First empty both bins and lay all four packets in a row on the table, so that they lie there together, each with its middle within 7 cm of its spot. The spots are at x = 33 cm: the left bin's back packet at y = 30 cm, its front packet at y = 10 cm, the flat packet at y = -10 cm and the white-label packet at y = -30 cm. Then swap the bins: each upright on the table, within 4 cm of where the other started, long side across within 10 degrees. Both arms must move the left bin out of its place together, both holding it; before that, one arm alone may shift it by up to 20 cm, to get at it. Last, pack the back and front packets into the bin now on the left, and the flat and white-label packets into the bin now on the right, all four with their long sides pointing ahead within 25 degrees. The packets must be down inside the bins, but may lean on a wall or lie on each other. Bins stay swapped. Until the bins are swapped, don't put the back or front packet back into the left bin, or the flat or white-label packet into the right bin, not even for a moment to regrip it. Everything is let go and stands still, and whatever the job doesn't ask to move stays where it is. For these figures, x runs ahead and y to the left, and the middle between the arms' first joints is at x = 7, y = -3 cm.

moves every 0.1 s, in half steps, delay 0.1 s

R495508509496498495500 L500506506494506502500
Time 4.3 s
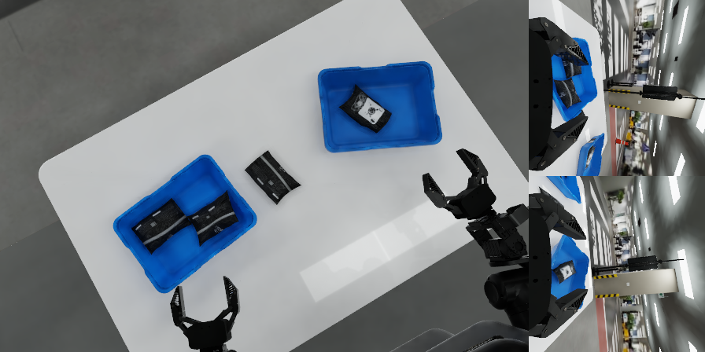C582 R589731299445496583583510555100e637699168 L456734235481516597598493520100e524703112

R490514517492496490500 L501512513489512505500
R485516528487494484500e565488538 L500516522485520511500e410494476
R482522535483492481500e583484554 L500522526481526512500e387490477
R471526529483488479500 L505530528479528511500
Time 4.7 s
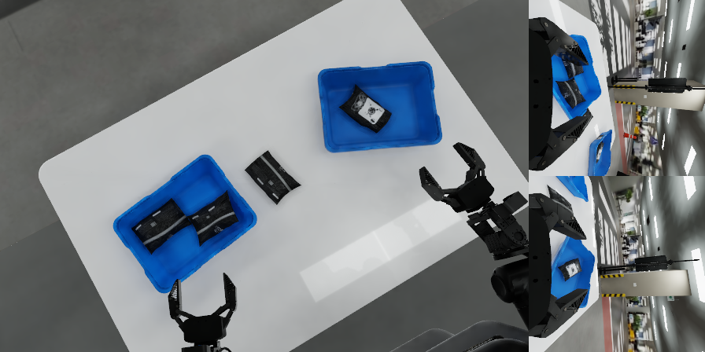C582 R588735304443508582582508556100e644698173 L456737238491525596599499510100e513703110

R472528531481490480500 L503528529479528511500
R474522537483492481500e550496568 L501526530479528511500
R477518540485492480500e545498577 L499526529479526511500
R473524535483490481500 L501526528479526513500
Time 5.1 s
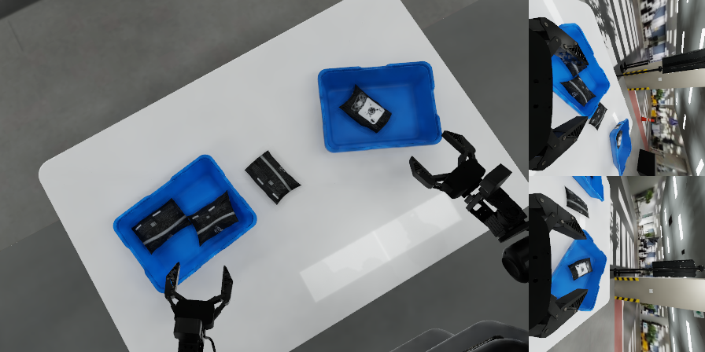C582 R584742310441528576580504560100e655697186 L456744243508540591599506489100e495702112

R474522537483490481500 L501526528479526513500
R477520538483490481500 L501528528479526511500
R475520539483492481500 L500528530479528511500
R476522540483492481500 L499526529479528511500
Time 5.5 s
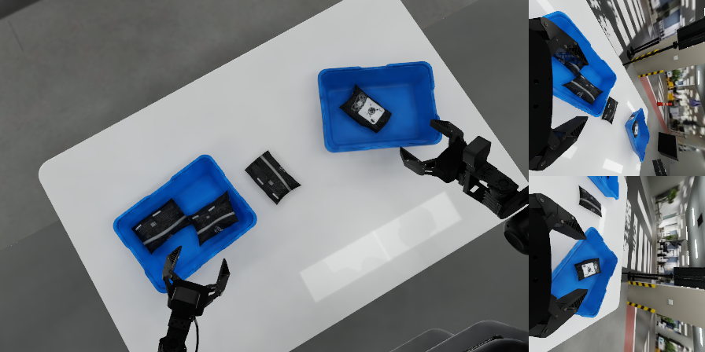C582 R579749317442547567576501565100e658698202 L457750249521555581594511468100e479701119

R476522540483492481500 L499526529479526513500
R478522541483492479500 L499526529479526513500
R475524539481490480500 L501528528479526511500
R476522542483492481500 L497526529479526511500
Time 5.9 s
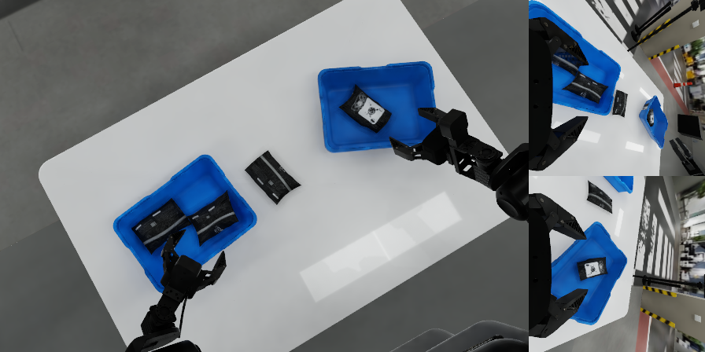C582 R575755324447565555572500569100e655700222 L457756254530569566585512448100e465698131

R476524540483492481500 L499528529477526512500
R475526539481492480500 L497526529477526514500
R476524540481492480500 L497526529479528513500
R477520538484492483500 L499524529482524509500
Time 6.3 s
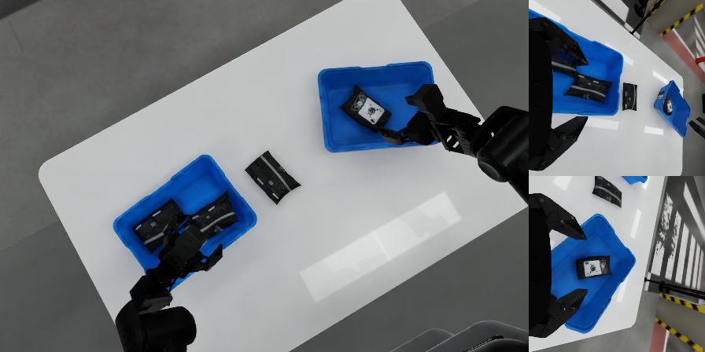C582 R571761331455579542568499574100e647698242 L457762259535581546572509431100e457696147

R484518535487494484500 L499520524484520509500
R489518526490494487500 L499516518488516507500
R493508516495496493500 L499508513493508503500
R496508510495498493500 L499508509493506503500
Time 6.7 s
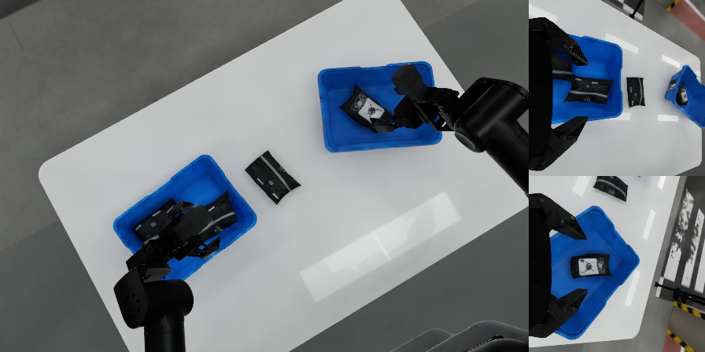C582 R567765337461586533564500577100e638694256 L457765263536587533561505421100e455695159

R496510512494498492500 L499508509493508503500
R493508514495498493500 L502508510494510502500
R494508511493498494500 L499508509495508504500
R495508509493498494500e482478529 L499508509493508505500
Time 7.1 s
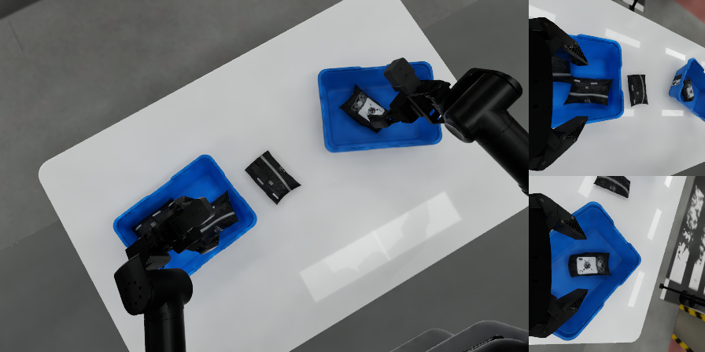C582 R566767339465589529563500578100e634692261 L457767265535590527557502418100e456695165

R494508511495498493500e482476529 L501506508493508503500
R499506513498498494500 L499506509494506502500
R499502507 L500504504
hold
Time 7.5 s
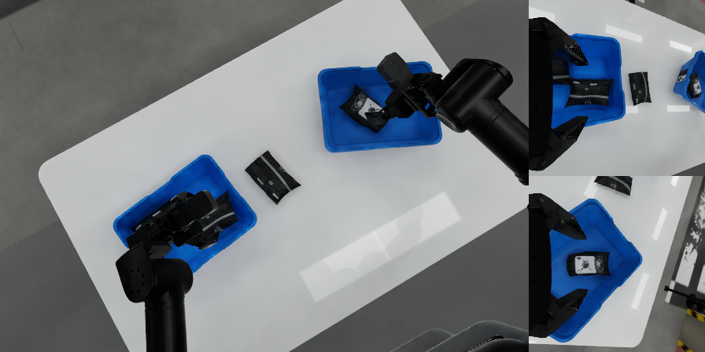C582 R565768341468591526562500578100e630689265 L457768266535591521553500415100e456694170

hold
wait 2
R501520497 L500518500
R503538497500498500500 L502538499500502500500
R507562491497496499500 L503560497
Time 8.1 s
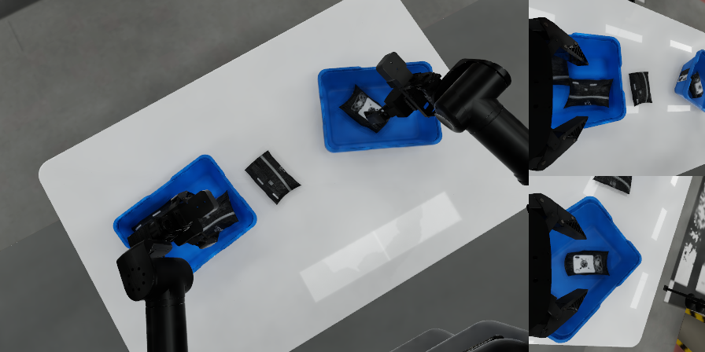C582 R565770342467591526562500579100e630689265 L457771266535591521552500415100e457695171

R507566491 L503564497500502500500
R507556491497498499500 L503550497
R505546491 L501540497
R505538496 L500536500500502500500
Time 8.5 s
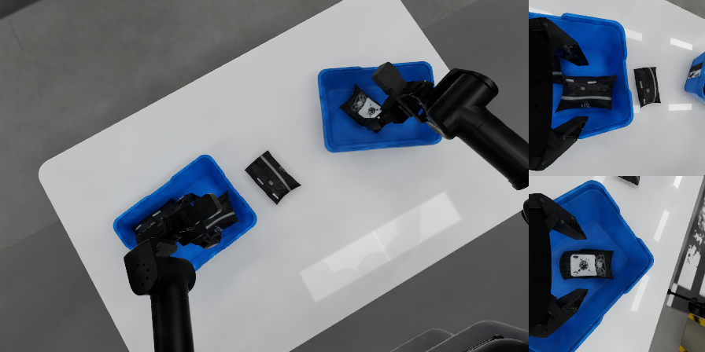C582 R566781341467591525560500580100e628691264 L458782266535591521551500414100e460697174

R504534494 L499532498
R503524497 L497520499
R503520497 L498514501
R501518497 L501514502
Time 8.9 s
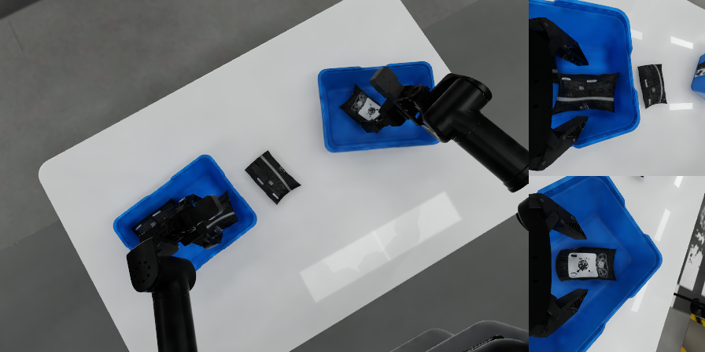C582 R566787340467591524560500580100e626692263 L458787266535591520550500414100e461697176

R502516499 L500516500
R502516499 L500516500
R500516500 L498514501
R499516498 L500514500
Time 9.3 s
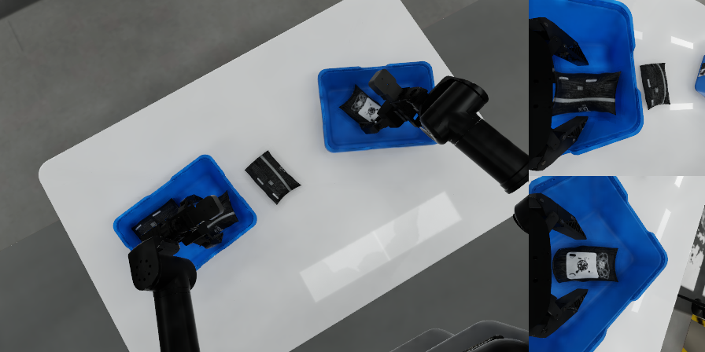C582 R566790340467591524560500580100e625693263 L458790266535591521550500414100e462698178

R501510497 L498510501
L500504500
L501502497
hold
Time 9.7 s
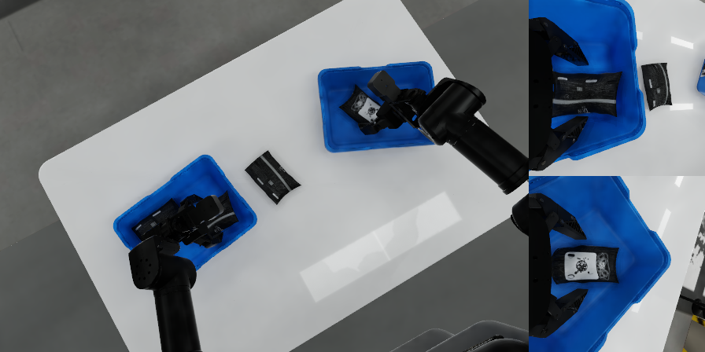C582 R566792340467591524560500580100e624694263 L458791266535591521550500414100e463698179

hold
hold
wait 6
R500498500500498500460 L500500500500500500460
R500498500500498500460 L500500500500500500460
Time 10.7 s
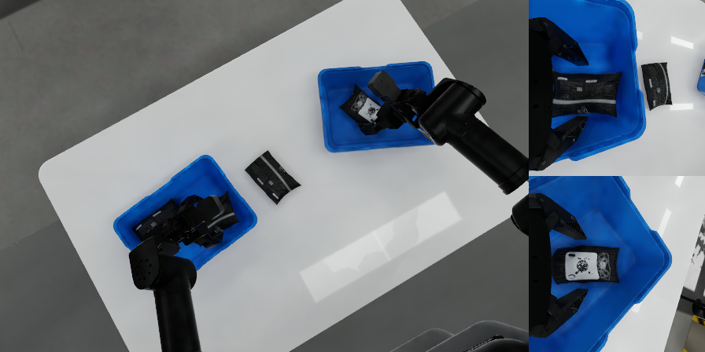C582 R566792340467591524560501580098e624694263 L458792266535591521550500414098e463698179

R499500503502500499460 L500500500500500500460
R496498502502500499460 L499498503500500500460
R497500499500500500460 L502500504500500500460
R499502498500500500460 L502500504500500500460
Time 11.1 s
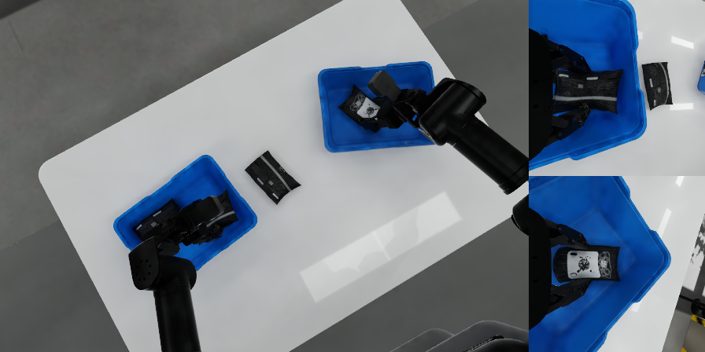C582 R566792340467591525560500580063e624693263 L458792265535591520550500414070e463698179

R499502498500500500460 L501500502500500500460
R499502498499500498460
R500484500 L501474502
R500468500 L501450502
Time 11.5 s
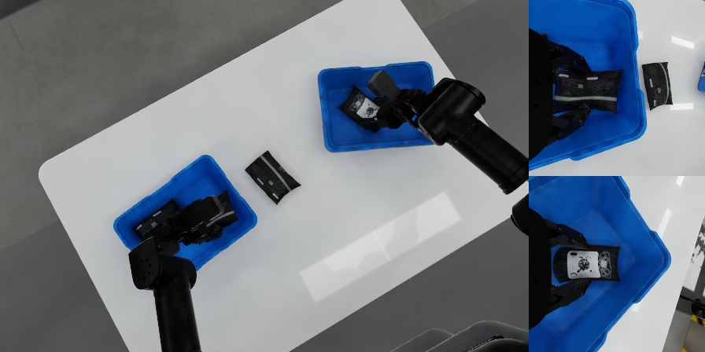C582 R566791340468591524560500580063e625693263 L458791265535592520550499414070e462698178

R500442504 L500416504
R499426507 L502394504502498499490
R498420505 L514400497506484498490
R497420503 L525416487507472497490
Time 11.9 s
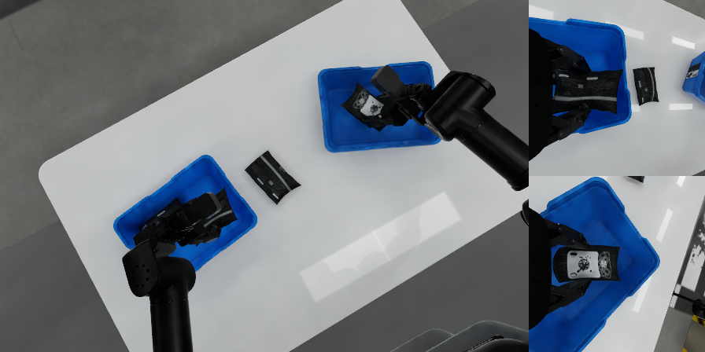C582 R567781339468592523560500580063e629691264 L458775265534592521554499416070e459696171

R501426491503504503490 L535448475507470497490
R505432476503508503490 L535464479509468496490
R511454454503510503490 L537482474507466495490
R516468444503514503490 L535486475505466496490
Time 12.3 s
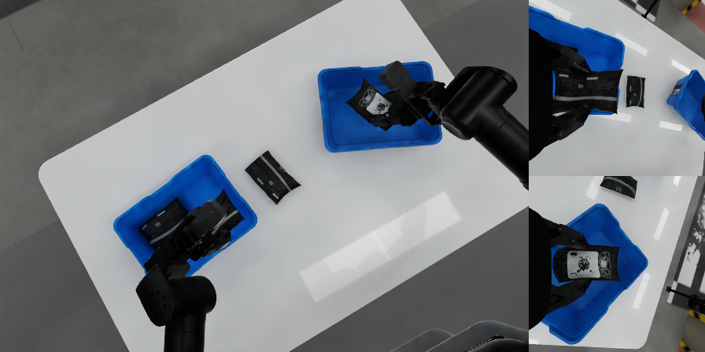C582 R568768335469591526563499578063e634691261 L464765261529590533573502431070e460700157

R517486432502514504490 L538488476507466495490
R516490433502514504490 L536490477507466495490
R517494432502516504490 L535492475505466496490
R516494433503516503490e527524439 L534492477507466497490
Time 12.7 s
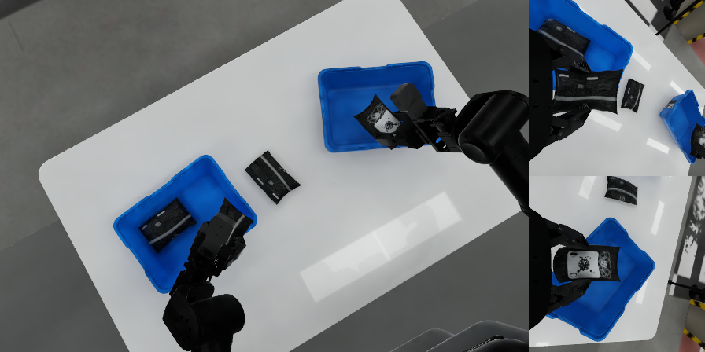C582 R571765321470591530570499571063e637700248 L470764256521588543588502453070e469706149

R526496437503516501490 L534492477507466495490
R523496436503516501490 L533492476507464495490
R520496433503516501490 L531490476507464497490
R519498431502516504490 L535494475507466495490
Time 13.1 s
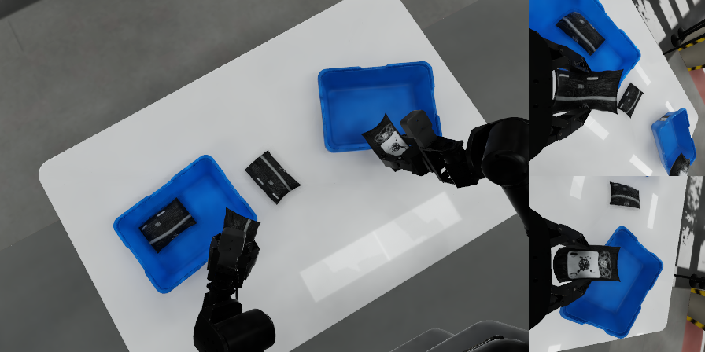C582 R575764307474590535578499562063e641705235 L476763251510586551598502478070e484713143

R522500433502516504490 L533494476507466495490
R522500433503516501490e532498424 L532494474505464496490
R520504433503514501490e549482434 L532494474504464494490
R526516431499510498490 L535496475506466493490
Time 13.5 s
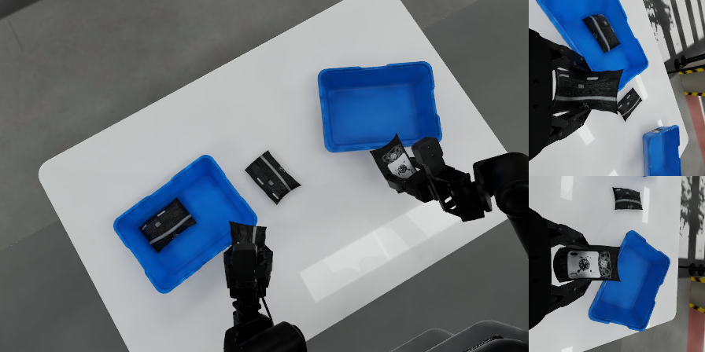C582 R579765293476589540585499552063e645708218 L483763246498584555600500504070e505716139

R525528434497508499490 L533502469505464496490
R521536441498508501490e549468452 L536506466505464496490
R521546446497504499490e549464467 L540518462502464495490
R522554448494500496490 L532526452500464496490
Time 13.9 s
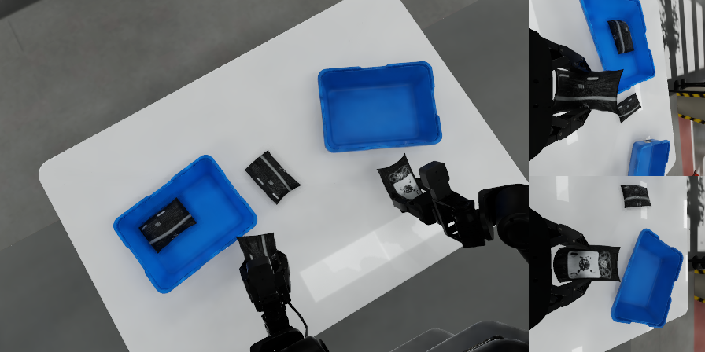C582 R584771281479589541589500546063e653703206 L491764240486582556595496530070e527714134

R516548461495500498490 L525542451497474497490
R514544471497500497490 L523558451492486497490
R515542472497498497490 L524558460492490497490
R510538476 L523558462492496497490e490488470
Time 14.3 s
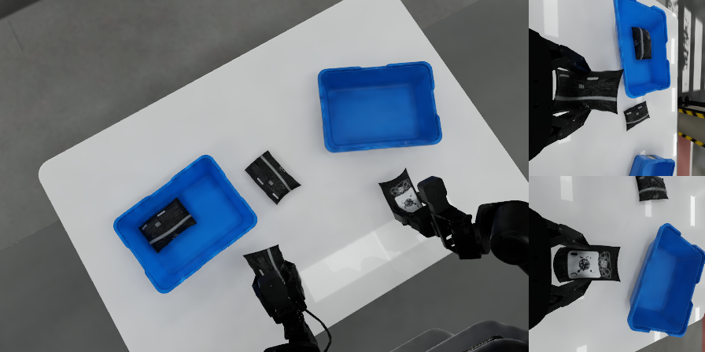C582 R587781274481590538589500546063e657700202 L496773231478583550589496546070e531709124

R511532485497500499490 L519554468492500497490e477494475
R506526489 L510546472493500499490
R506520493 L509536481
R504514494 L507526486497500499490e471500488
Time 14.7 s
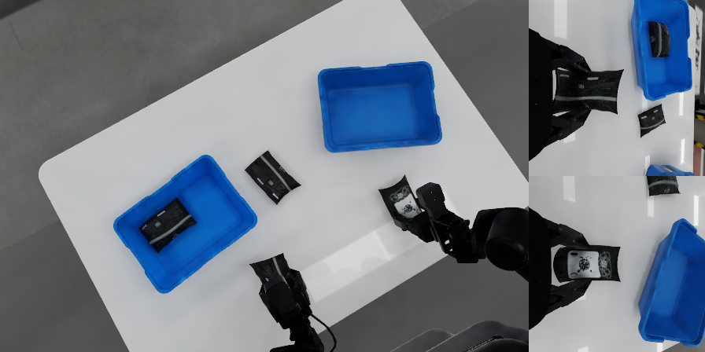C582 R588787271481591537589500547063e658699201 L500783225479586546588496547070e529707120

R501512497 L502522490493502499490e466510501
R500512500 L496520500491502499490
R499510503 L495516504493500499490
R500506504 L497512503493500499490e473512513
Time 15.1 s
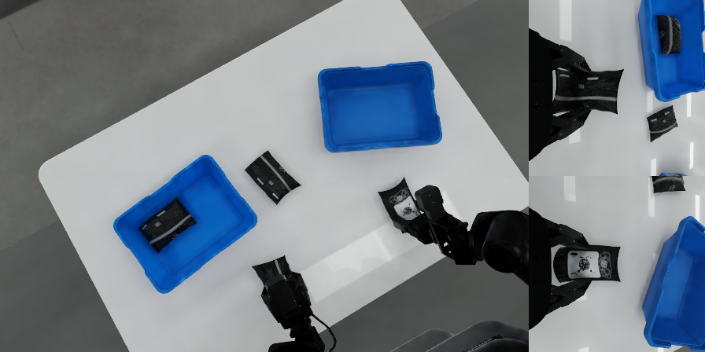C582 R589790270481591536589500547063e658699200 L501788223480589542588498547070e525708120

R500506504 L496512502494500500490e465512510
R499508503 L494514500494500500490
R497508503 L500514500
R498504505 L497508503497500499490e474506506
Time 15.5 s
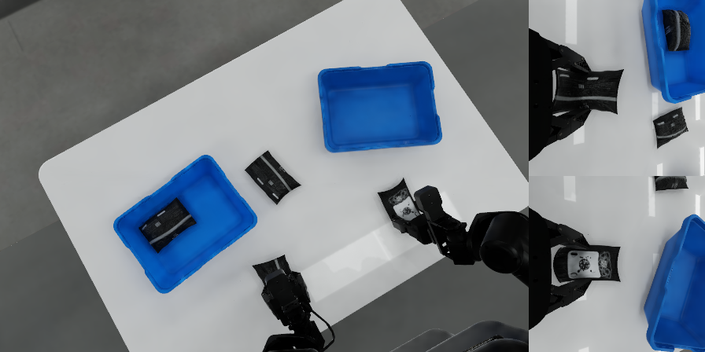C582 R589792269481591536588500547063e658699201 L501791223481591537588500547070e522710123

R498500505 L496502502e473506503
R498498505 L492498506
R498498505 L497498503
R500498504 L497498503
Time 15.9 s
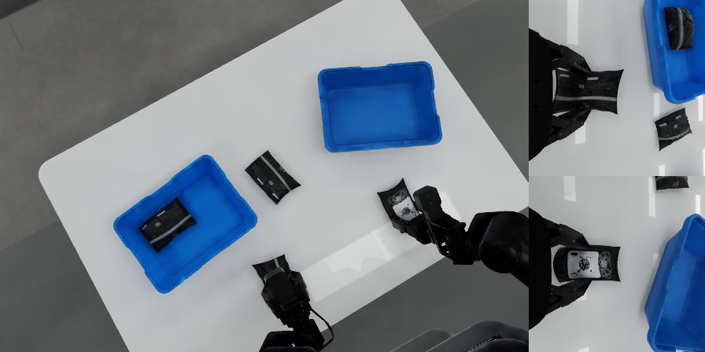C582 R589792270481591536588500547063e658699201 L501792223481591536588500547070e519711124

hold
hold
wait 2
R500498500498500501537 L498500501500500500531
R500498500498500501537 L498498501500500500531
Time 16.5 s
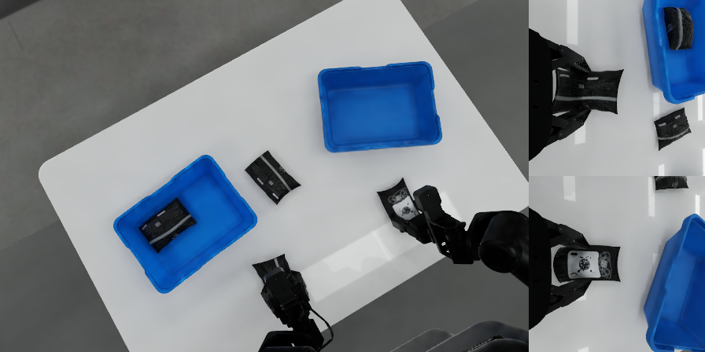C582 R589792270481591536588500547064e658699201 L501792223481591536588500547071e518711124

R500496504500500500533 L500498500500500500527
R500496500500500500517 L500496500500500500514e472500494
R495480509502500499505 L495476509503500501500e467502498
R491464515 L486458519
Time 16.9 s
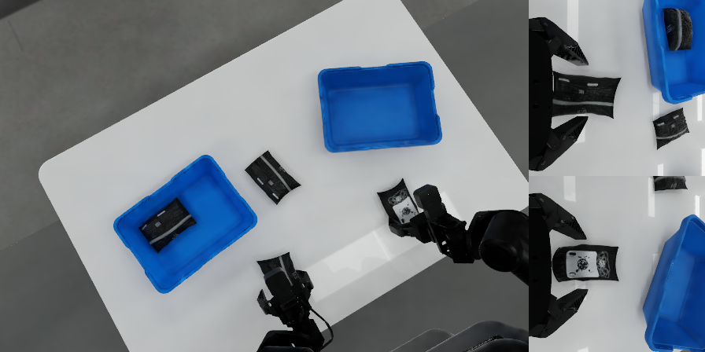C582 R589791270481591536588500547100e658699201 L500790224481591536588500547100e516711124

R484438528503500503500 L485426537505500502500
R481420538506500504500 L476404547510498502500e493514531
R473414544508500503500 L459406552509510501500e460520545
R466416544508500503500 L437420552506522504500
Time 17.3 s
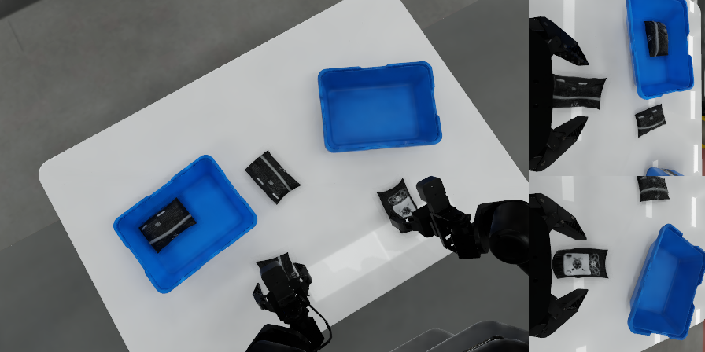C582 R586778275480590538588499547099e656701204 L498775230482590540589498545100e513713128

R451438538505498502500 L426448546503524507500
R439460530503496501500 L434476534500526504500
R442476517e481512553 L446494520497522503500e388486518
R441490514501494502500e488504559 L447498518498522505500e374470509
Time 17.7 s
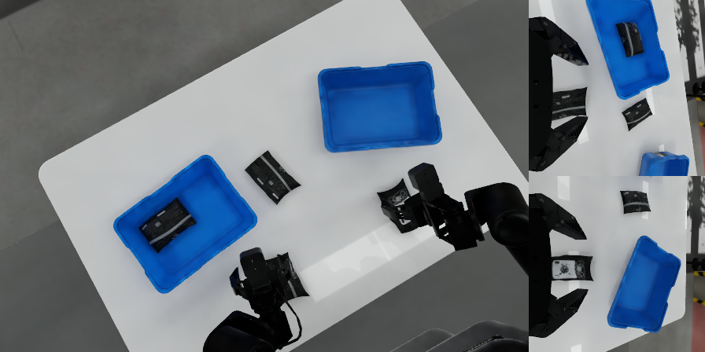C582 R576767282479589541588499548099e647707210 L486766238488589544596499528100e498715138

R437502509499492498500 L446506516495528504500
R435502505498494501500 L454504515497524503500
R433502506498494501500e463510548 L450502516498522505500
R431504507497494499500e461508553 L452504515494528502500e386428517
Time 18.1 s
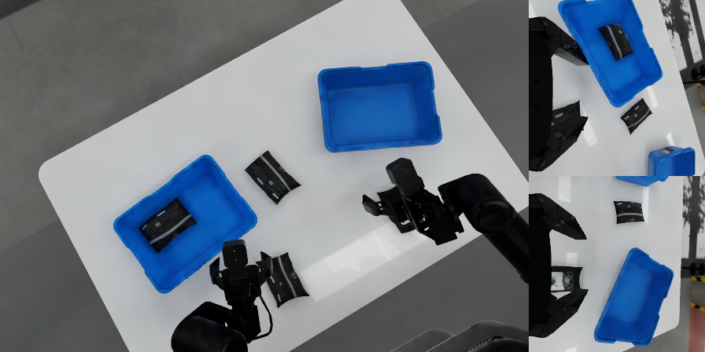C582 R564766284478589540586499551099e641710220 L476766242494590544599501510100e474708140

R438502506497492499500 L449502517495524504500e395426519
R435502505498494501500 L447506513496524506500
R430502507498494501500 L452508515495528504500
R435502505498494501500e458502541 L451504514495524504500
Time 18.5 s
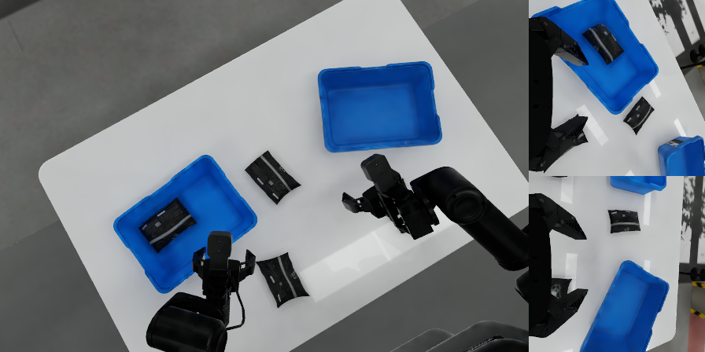C582 R551767286477589538584499554099e632711228 L466767246502591542600503491100e456694144

R437500509497494499500e460496545 L452502515497524503500
R434502508497492499500 L450504514497526503500
R436500507498494501500 L451504512497522503500
R438502506497494499500 L453506513495524504500
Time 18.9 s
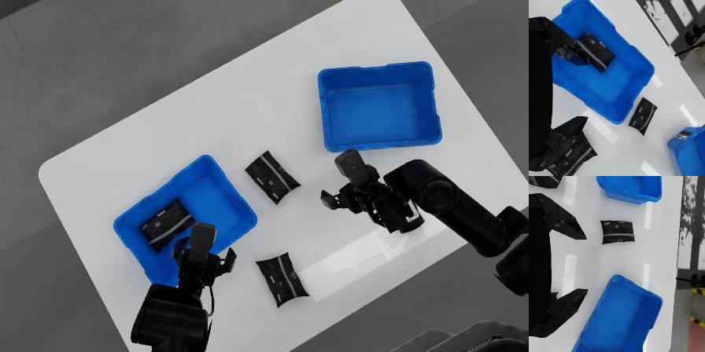C582 R537767288475590536582500557099e622712236 L457767249508591540596504472100e447685148

R431504507497494499500 L448506515495528504500
R438500508500494500500e458486539 L450502514497522503500
R438502506499494498500e461482542 L449504512497522503500
R434502508499492498500 L448506515495526504500
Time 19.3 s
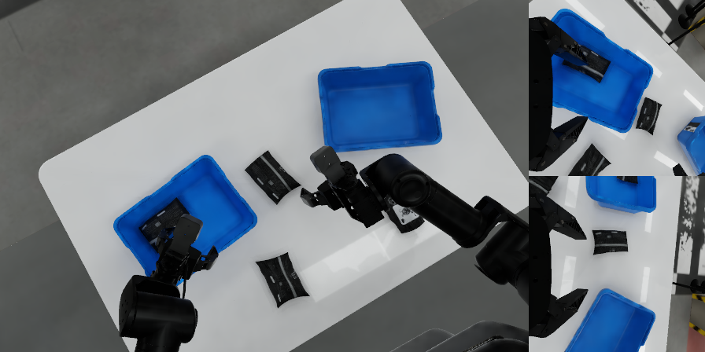C582 R525768290475590535580500560099e612710242 L448767253514592536589505454100e444679153

R437500504498492501500 L450506514495522504500
R440502507497494499500 L455506516496522502500
R438502506497494499500 L452506515496524502500
R440500505e454472534 L451504514497520503500
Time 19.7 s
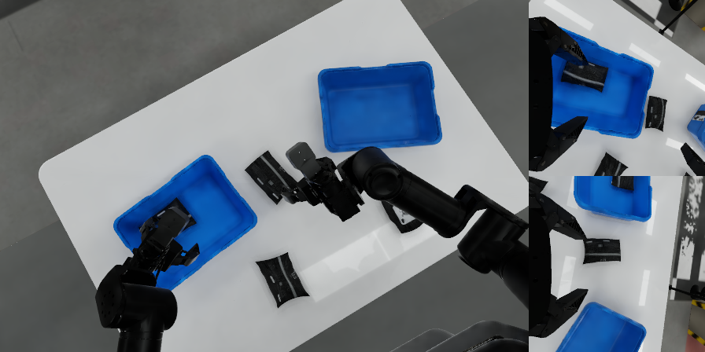C582 R512768292473591533577500563099e602707248 L438768256519593531578505438100e443677159

R467500503e478476531 L471504508499512503500
R476502504499496498500 L479504507498510501500
R473504503 L479504507498512501500
R470500501499496498500 L475502508499510503500
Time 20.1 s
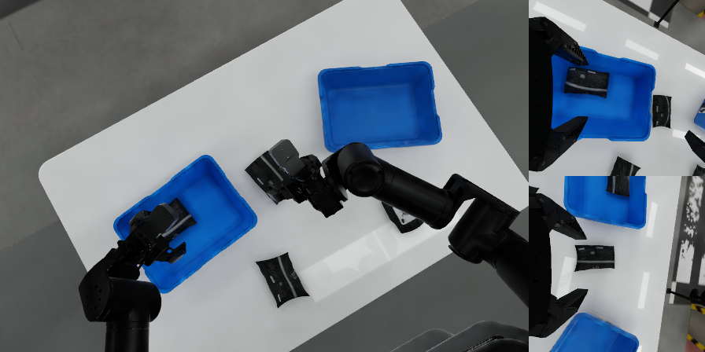C582 R504768293473591532576500565099e596703252 L432768258521594528571505430100e443677164

R476500499 L480504504498508501500
R481500501e488480522 L487504505498506501500
R483500501e493480525 L486504503499506503500
R489500505 L489502505498506501500
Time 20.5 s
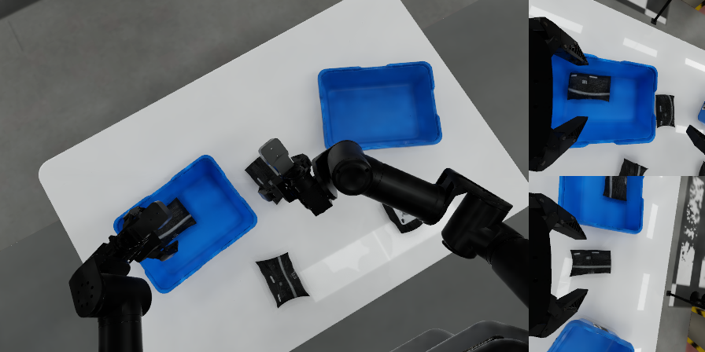C582 R499768293473591531576500565099e591700255 L428768259522594526567505426100e444677167

R487502499499496498500 L488502503498504501500
R484502498 L489502505498506501500
R488500498 L494504500
R494500496e501490513 L496502502
